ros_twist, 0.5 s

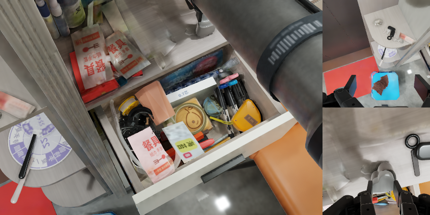R 774 -208 278, -11 3 -99, 7 -100 -4, 34. L 373 370 644, 50 3 -86, 3 -100 -2, 88. Camera 304 -33 891, 40 -6 -92, -15 -99 0

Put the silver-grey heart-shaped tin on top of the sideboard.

right_twist: {linear: {x: 0.000, y: 0.000, z: 0.003}, angular: {x: 0.00, y: 0.00, z: 0.00}}
right_gripper: {position: 0.062}
left_twist: {linear: {x: 0.000, y: 0.000, z: 0.000}, angular: {x: 0.00, y: 0.00, z: 0.00}}
left_gripper: {position: 0.088}
